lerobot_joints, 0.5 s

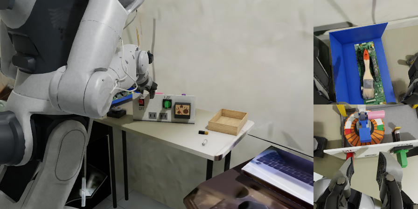R joints -119 -79 69 -135 -95 1 45, 298 -85 138, 71 31 -63, 39 -92 -1, 37. L joints 89 -85 -93 -127 78 -6 -64, 456 237 235, 80 -13 -58, -15 -99 2, 121. Camera -517 -756 445, 75 58 -32, 61 -79 0
{"right_j1.pos": -119.1, "right_j2.pos": -78.9, "right_j3.pos": 68.5, "right_j4.pos": -134.7, "right_j5.pos": -95.2, "right_j6.pos": 0.9, "right_j7.pos": 44.8, "right_grip.pos": 30, "left_j1.pos": 89.2, "left_j2.pos": -85.3, "left_j3.pos": -92.9, "left_j4.pos": -126.7, "left_j5.pos": 78.0, "left_j6.pos": -6.4, "left_j7.pos": -63.8, "left_grip.pos": 100}

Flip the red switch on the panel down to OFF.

{"right_j1.pos": -120.2, "right_j2.pos": -78.4, "right_j3.pos": 67.6, "right_j4.pos": -134.2, "right_j5.pos": -95.8, "right_j6.pos": 0.9, "right_j7.pos": 43.3, "right_grip.pos": 30, "left_j1.pos": 89.2, "left_j2.pos": -85.3, "left_j3.pos": -92.9, "left_j4.pos": -126.7, "left_j5.pos": 78.0, "left_j6.pos": -6.4, "left_j7.pos": -63.8, "left_grip.pos": 100}
